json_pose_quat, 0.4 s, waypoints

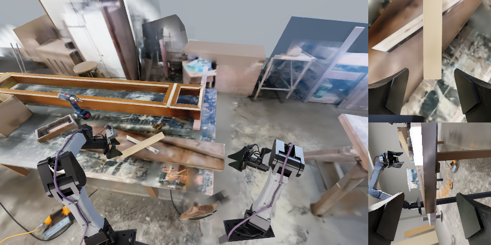R 341 -327 19, 57 79 -20, -7 -20 -98, 87. L 429 331 115, 31 -74 -59, -92 -38 0, 77. Camera -70 -33 852, 67 -3 -74, -8 -100 -3
{"right": {"position": [0.341, -0.327, 0.019], "rotation": [0.594, -0.745, 0.217, -0.211], "gripper": 0.087}, "left": {"position": [0.429, 0.331, 0.115], "rotation": [0.250, 0.741, -0.497, 0.377], "gripper": 0.077}}

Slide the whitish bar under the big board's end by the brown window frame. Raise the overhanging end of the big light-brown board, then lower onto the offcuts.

{"right": {"position": [0.373, -0.304, 0.024], "rotation": [0.593, -0.747, 0.213, -0.214]}, "left": {"position": [0.439, 0.328, 0.077], "rotation": [0.231, 0.739, -0.502, 0.386]}}
